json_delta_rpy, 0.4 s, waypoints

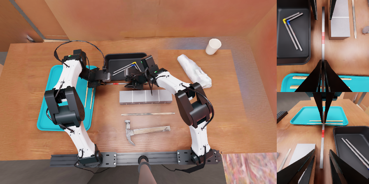R 394 96 89, -1 84 -54, 100 -1 -3, 34. L 395 222 95, -2 -49 -87, -100 1 1, 7. Camera 30 30 913, 35 0 -94, -3 -100 -1

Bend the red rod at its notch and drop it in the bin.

{"right": {"rotation": {"roll": 0.2, "pitch": -0.3, "yaw": 0.1}, "grip": 0.00}, "left": {"position": {"x": 0.1, "y": 0.0, "z": 0.3}, "rotation": {"roll": 0.0, "pitch": 0.3, "yaw": 0.4}, "grip": 0.00}}
